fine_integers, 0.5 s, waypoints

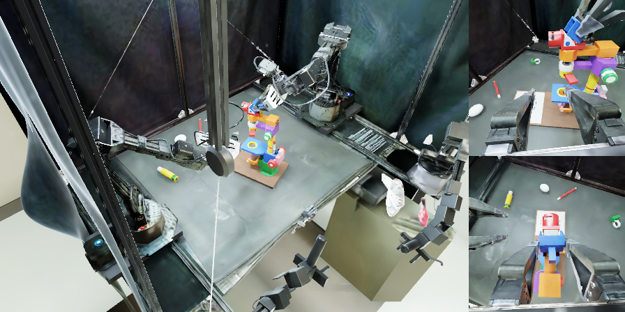R -6 -29 307, 67 30 -68, 39 -92 -1, 35. L 4 91 244, 44 -87 -22, -89 -45 1, 44. Camera -682 661 1017, 54 -46 -71, -66 -75 0
-556,-2895,30726,-26769,-5348,-11678,3536,438,9126,24354,17402,-10659,13846,4445

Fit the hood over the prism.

1263,-2726,29978,-29480,-5423,-6239,0,440,9129,24350,17408,-10666,13846,4541
